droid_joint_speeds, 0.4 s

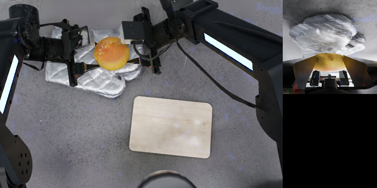R joints 13 142 102 -28 -46 -63, 477 -11 80, 6 76 -65, -100 9 1, 57. L joints -6 152 123 -58 49 88, 486 76 80, -6 -75 -65, 100 -7 -1, 57. Camera 240 16 723, 18 -5 -98, -25 -97 0

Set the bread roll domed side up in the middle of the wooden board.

[-0.04, -0.29, -0.52, 0.19, -0.01, -0.06, 0.33, -0.09, -0.36, -0.68, 0.42, -0.01, -0.14, 0.33]
